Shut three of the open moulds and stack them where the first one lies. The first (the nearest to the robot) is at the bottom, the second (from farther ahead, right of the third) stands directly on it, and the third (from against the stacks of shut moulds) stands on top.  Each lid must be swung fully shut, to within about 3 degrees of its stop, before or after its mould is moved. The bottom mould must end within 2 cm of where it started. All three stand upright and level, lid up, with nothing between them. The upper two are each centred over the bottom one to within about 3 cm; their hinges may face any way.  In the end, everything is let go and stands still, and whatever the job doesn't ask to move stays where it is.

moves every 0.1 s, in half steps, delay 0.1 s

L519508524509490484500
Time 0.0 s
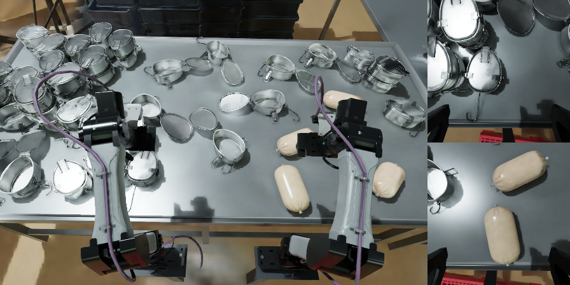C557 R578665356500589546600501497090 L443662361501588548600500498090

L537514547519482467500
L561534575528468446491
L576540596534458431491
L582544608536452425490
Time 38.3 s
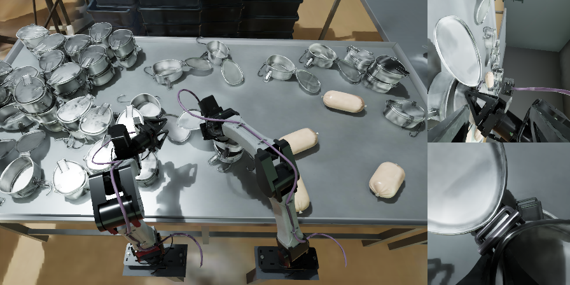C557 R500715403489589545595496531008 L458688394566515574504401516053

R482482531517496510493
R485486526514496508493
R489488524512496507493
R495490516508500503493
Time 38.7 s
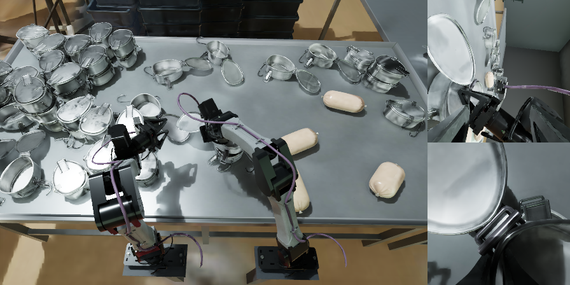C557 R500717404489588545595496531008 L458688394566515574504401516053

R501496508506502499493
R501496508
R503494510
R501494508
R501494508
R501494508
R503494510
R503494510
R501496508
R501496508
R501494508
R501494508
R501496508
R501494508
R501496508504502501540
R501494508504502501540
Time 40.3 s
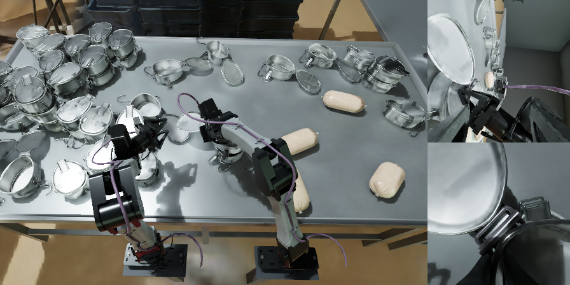C557 R500717404489588546595496531018 L458688394566515574504401516053

R501496506504500501540
R500498503502500501516
R499498502500500503510
hold
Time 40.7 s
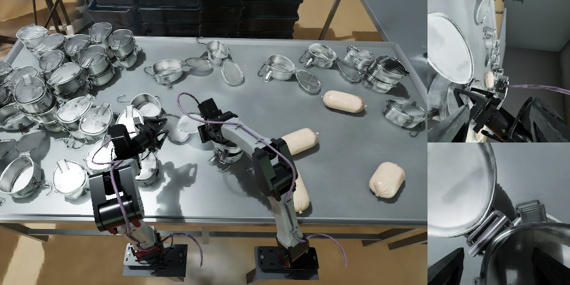C557 R501716405490588547595495530061 L458688394566515574504401516053

hold
hold
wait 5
R498500499499500502460
R500500497499500502460
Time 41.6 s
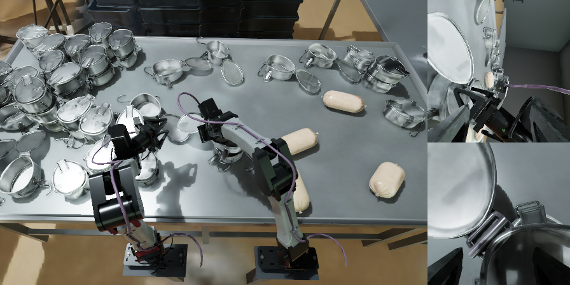C557 R501716405489587547595495530033 L458688394566515574504401516053

R498500499500500500460
R498500499500500500477
R503498500501500498489
R503500500500500500492
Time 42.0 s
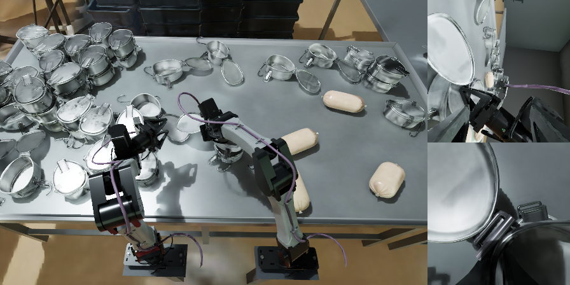C557 R500716405488587547595496531008 L458688394566515574504401516053

R504500498500500500492
R502500497501500498492
R510474507506508499492
R518450516510514500492
R523442522514518501492
R527434527517522500492
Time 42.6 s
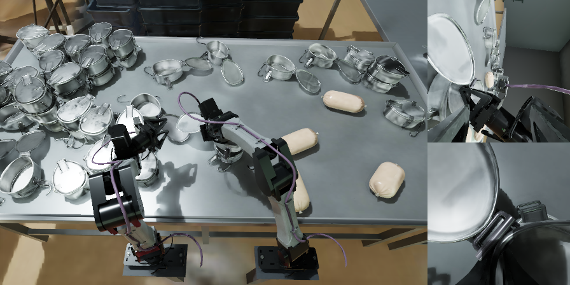C557 R501716405489587547596497528008 L458688394566515574504401516053

R525454523514518498492
R524472518510514497492
R519488514507510498492
R518506509504508495492
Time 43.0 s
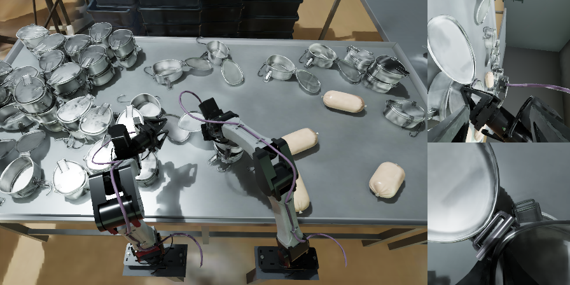C557 R501716405490587548597497525008 L458688394566515574504401516053

R514504505502504497492
R507504500500500497492
R507504500
R507504500
R507504500
R507504500
R507504500
R507504500
R507504500
R507504500
R507504500
R507504500
R507504500
R506504499
R506504499
R507502500500500497540
R506502499500500497540
R504500501501500498540
R491494498503498500516
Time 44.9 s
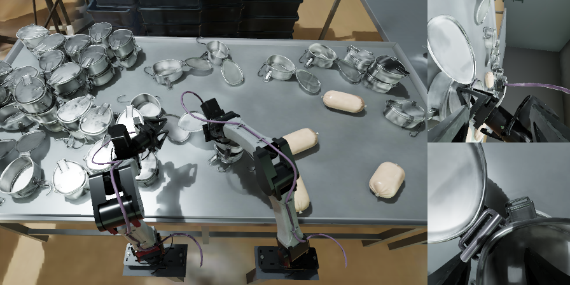C557 R505718406493588547597496523056 L458688394566515574504401516053

R484492498503496500509
R481488498
R482488501
R480488500
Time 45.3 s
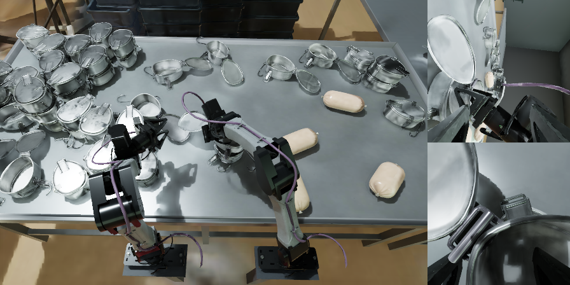C557 R505718405493588547597495524061 L458688394566515574504401516053

R480488500
R480488500
R480488500
R480488500
R484488501
R486488502
R486488502
R488488503
R488488503
R488488503
R488488503
R488488503
R488488503
R490492503
R497496500
hold
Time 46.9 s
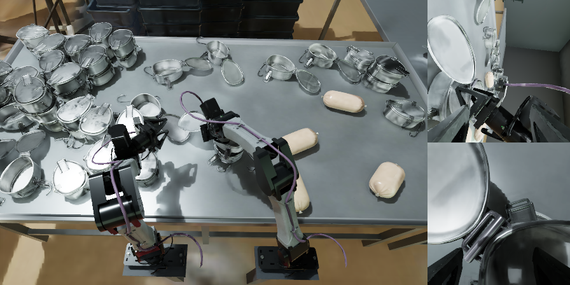C557 R503717406492587548597495524061 L458688394566515574504401516053

hold
R503496480494502501510
R504494461490504500510
R509470444490506497509
R516444432491506496500
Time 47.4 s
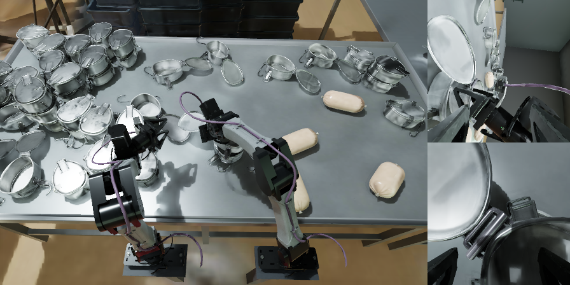C557 R503717402493589545597495525073 L458688394566515574504401516053

R528392436494508498494
R539354444497510500493
R580374452494512501491
R613406455493510502495
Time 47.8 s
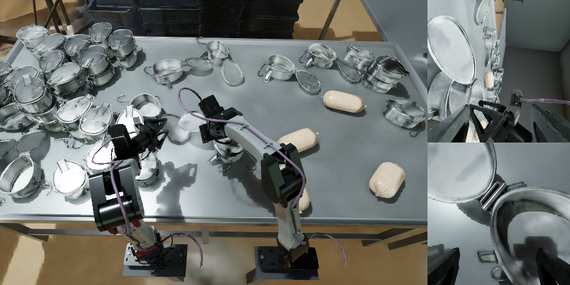C557 R507698396493588547597495523064 L458688394566515574504401516053

R647450450488514503494
R663476449482516504500
R653484445484518505495 L512520514503498500500
R644480437485518506500 L527542527506496499500
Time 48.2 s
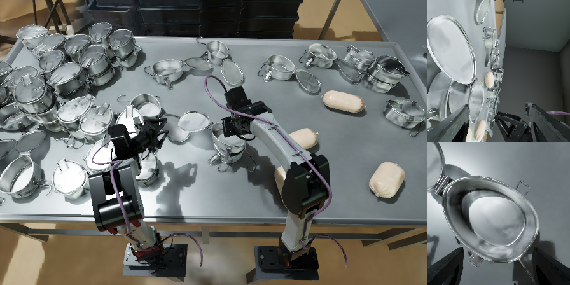C557 R533692391498590544599497511058 L458689395566514574504401515053

R636476424487518508500 L546572539506496499500
R635472416488518509500 L561592538507498498500
R629474404488520509500 L554578525502500497500
R624478397487520508500 L538556513501502498500
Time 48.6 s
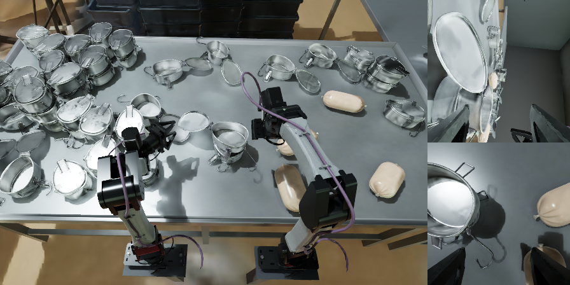C557 R557686381503591542600498496057 L467704400568515572503401517053

R616480391487522508500 L518518506
R612484389486524509500 L508504503
R609488384487528510500 L504504501
R605490382489530512500 L503506500
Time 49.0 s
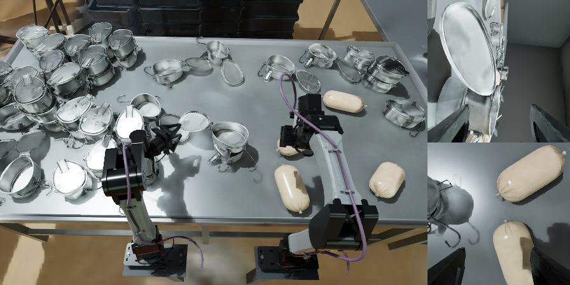C557 R576681369508591540598499481057 L469704401568513572504401514053

R607494386492536511500 L503508500
R609496394493540510500 L503510500
R603500412496542509500 L503510500
R595504426497542508500 L503510500
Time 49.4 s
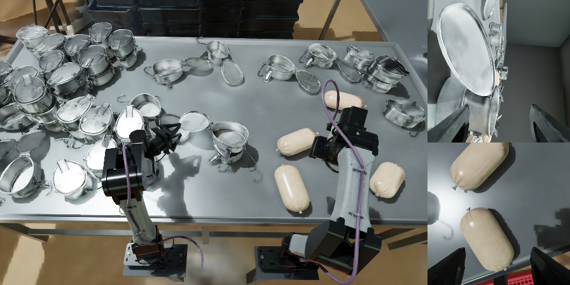C557 R598678353517592536590500456057 L468704401568513572504401514053

R571504451499534504500 L503510500
R554502471502526501500 L501510498
R528502486502514501500 L502506497
R514502495503508502500 L502506497
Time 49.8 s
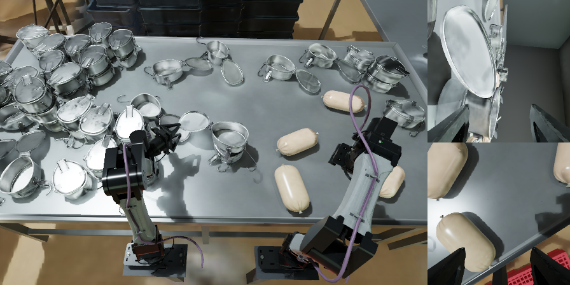C557 R608678347523592533582500443057 L468705401567513573504401514053

R505502496502506504500 L505504496
L505506496
R500502497 L504506495
R501502498 L504506495
R502502497 L504506495
R500502497 L504506495
L504506495
L504506495
L502504497
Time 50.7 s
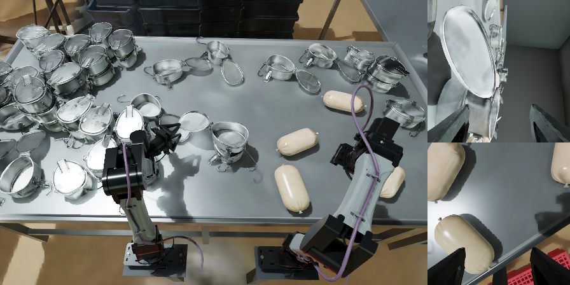C557 R609678347523592533582500442057 L468705401567513573503401514053

L501504498
L501502498
hold
hold
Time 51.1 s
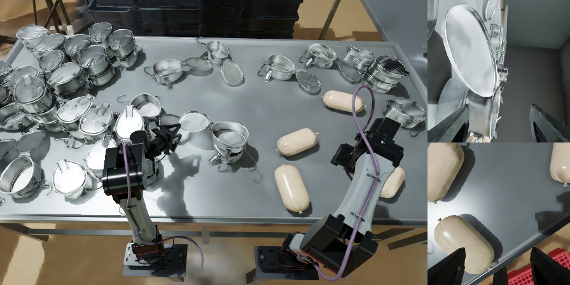C557 R609678347523592532581500441057 L468705401567513573503401515053

hold
hold
L503512502501496498500
L507522508501492498500
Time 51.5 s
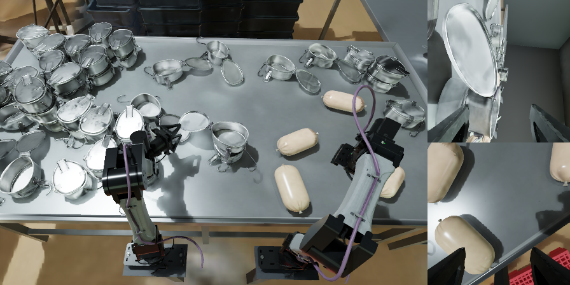C557 R609678347523592533580501440057 L469705401567513573503401515053

L513536510504490498500
L516540512510490497500
L521534528514488498500
L526526542516488499500
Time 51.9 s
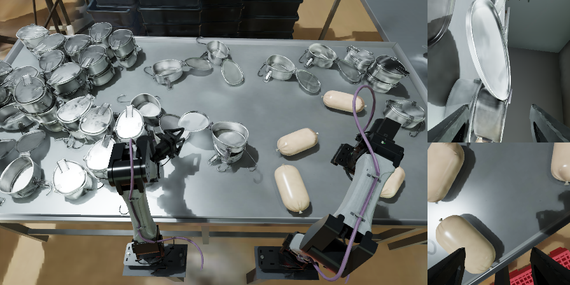C557 R609678347522592533580501441057 L473717401565514574501401517053

L534522555507490500500
L538518566500492500500
L534500565504494508500
L531490558506496515500
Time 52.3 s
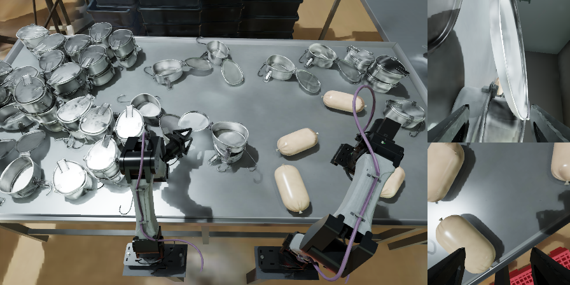C557 R609678347522592532580501441057 L480720409565512575501401515053

L511462536514500525490
L497436518522502534490
L493416502534502548482
L495398496547502557487
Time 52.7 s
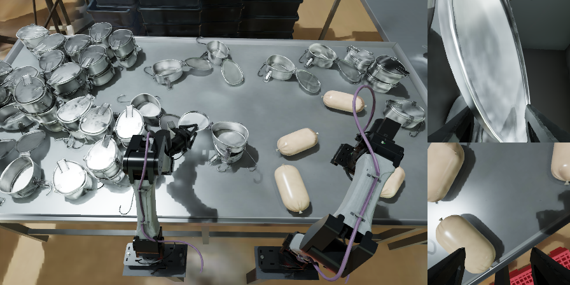C557 R609678347522592532580501441057 L483713412564516575517402506036

L498406493555498571487
L498408493562496578494
L509408492566496586495
L514412491567496587500
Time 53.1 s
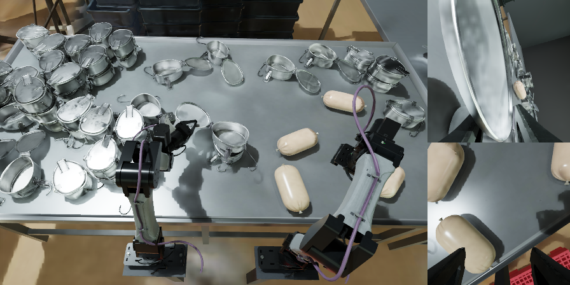C557 R609678347522592532580501441057 L483704410558518580545412488026

L521416488565496591500
L524420485563494589500
L527428480559494589500
L528432479556494586500
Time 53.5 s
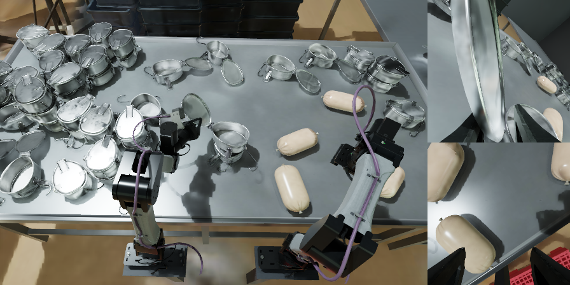C557 R609678347522592532580501441057 L489695407549519585578448466025

L526440479553494587500
L522446481551492585500
L524452481552496588500
L528458479550498590500
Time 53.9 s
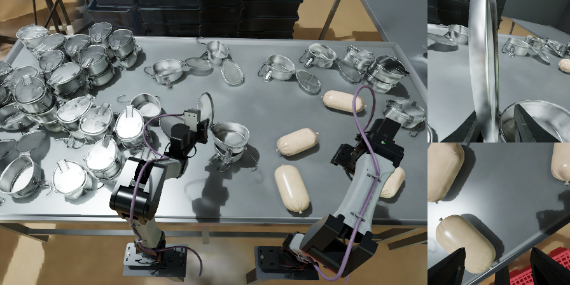C557 R609678347522592532580501441057 L495690403544517588590486458025

L535468476547502595500
L540474473544506595500
L545480473540508597500
L545484476537508597500
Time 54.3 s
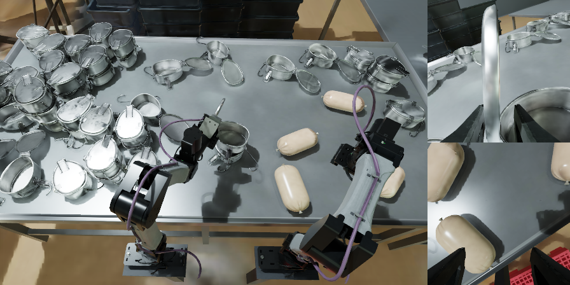C557 R609678347522592532580501441057 L507690397543520588579539453025

L546508479532510598506
L544520485529512599506
L539524491531516595506
L536530495530518594500
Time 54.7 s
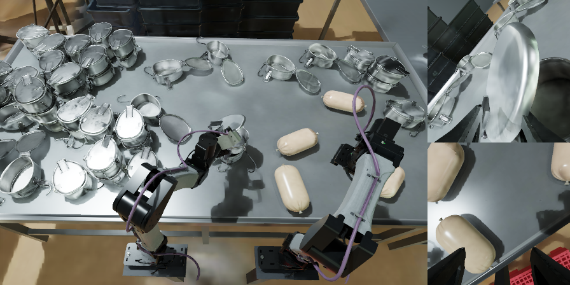C557 R609678347522592532580501441057 L515696392542529586551571452031

L525542483528522593500
L516546475526524592500
L483500440520514557500
L452462404512502524500
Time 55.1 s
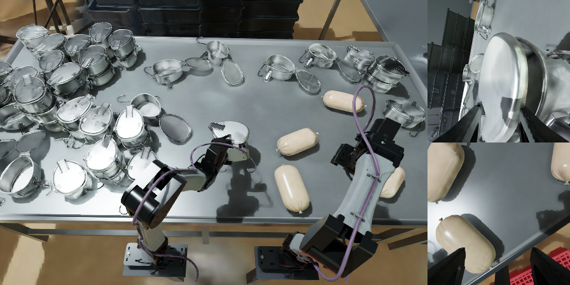C557 R609678347522592533580501441057 L518705384539537584509589456032

L415446417499484492500
L397438458491468471500
L403454540486456445505
L408482594480452430505
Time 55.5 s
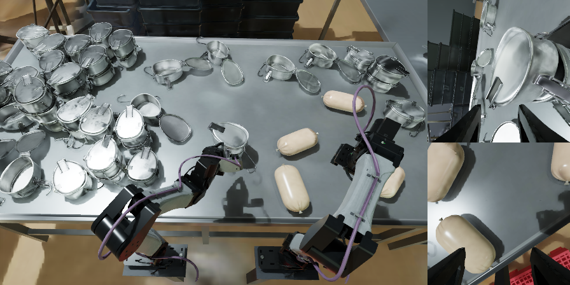C557 R609678347522592533580501441057 L504696379531534589527586457036

L403526614467446431506
L403536617464444431500
L399526616467440431506
L397528612467438431500
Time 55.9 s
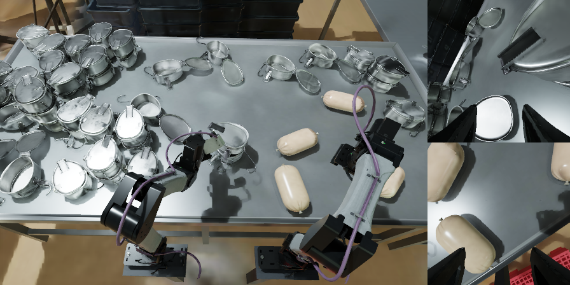C557 R609678347522592533580501441057 L488703396515542590560568458042

L395534611467438431505
L393538607466436432500
L391542603465436434505
L390544600463434433500
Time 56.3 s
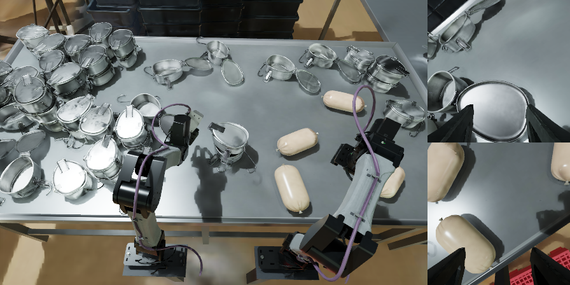C557 R609678347522592533580501441057 L467709419497554584591536480048

L391546596462434434505
L393552590460432433500
L407548575463442440500
L419544559467450448500
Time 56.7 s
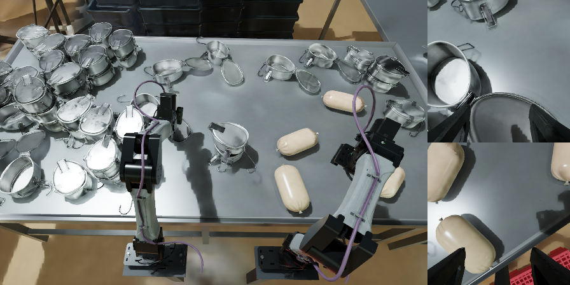C557 R609678347522592533580501441057 L451713436489565575599510506052

L443522540479466467500
L462498531490478483500
L482494511495490494500
L489492504497494498500
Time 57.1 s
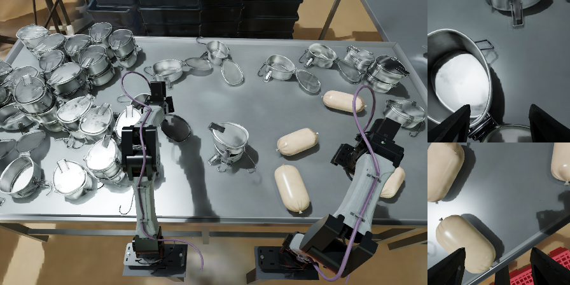C557 R609678347522592533580501441057 L444714444487570570598498520052

L493498500
L493498500
L493496500
L493496502
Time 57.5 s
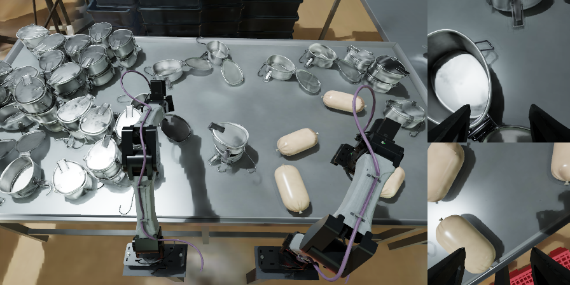C557 R609678347522592533580501441057 L444715443487571569598498520052

L493496502
L493496502
L493496502
L493496502
L494496501
L493498500
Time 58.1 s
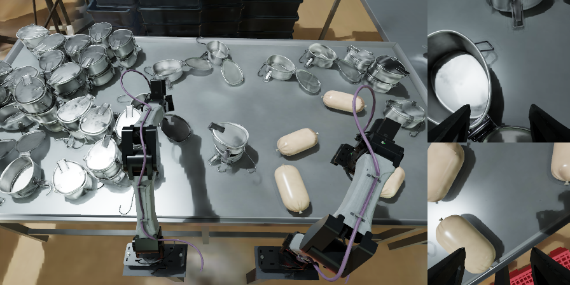C557 R609678347522592533580501441057 L444714444487571569598498520052

L494500498
L494500498
L494500501
L494498501
